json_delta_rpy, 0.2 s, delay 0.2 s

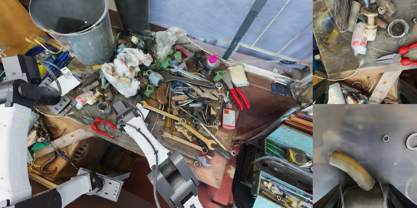R 280 136 13, 9 -1 -100, -6 -100 0, 52. L 281 398 241, 35 21 -91, -38 -86 -34, 78. Camera 154 0 753, 36 11 -93, 28 -96 -1

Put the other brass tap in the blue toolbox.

{"right": {"position": {"x": -0.3, "y": 1.0, "z": -0.5}, "rotation": {"roll": 0.2, "pitch": -0.2, "yaw": 0.0}, "grip": 0.00}, "left": {"position": {"x": -0.1, "y": -0.1, "z": -0.3}}}
